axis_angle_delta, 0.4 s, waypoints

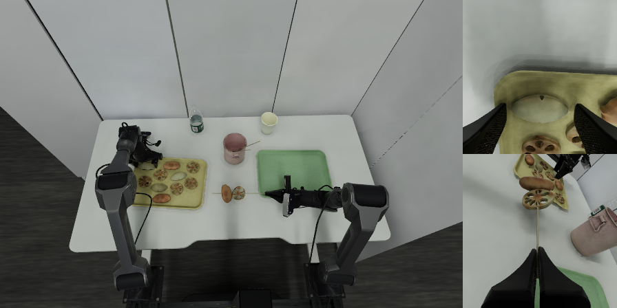R 293 -136 66, 31 87 -39, 81 -2 59, 1. L 448 359 23, -2 0 -100, -4 -100 1, 76. Camera -96 30 1034, 50 -2 -86, -2 -100 2

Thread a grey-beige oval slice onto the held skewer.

right position: 0.0 0.0 -0.1; rotation: -0.43 -0.90 -0.02 0.2; gripper: 0.0
left position: -0.3 -0.4 -0.9; rotation: -0.32 0.50 -0.81 0.6; gripper: 7.5
